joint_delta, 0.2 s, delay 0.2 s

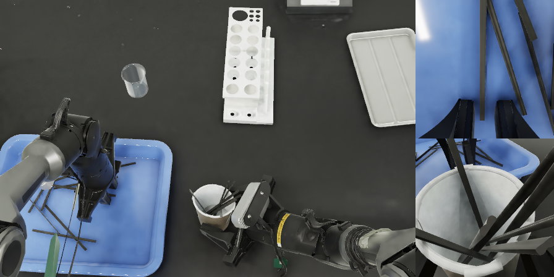R joints 31 119 -43 -44 -51 18, 311 22 44, 37 83 -41, 91 -41 -2, 54. L joints -10 116 -71 -1 52 -91, 358 226 16, 2 0 -100, 99 -16 2, 15. Camera 5 -3 862, 48 5 -87, 4 -100 -4

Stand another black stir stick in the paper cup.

R500500500500500500499 L502494492497529506487
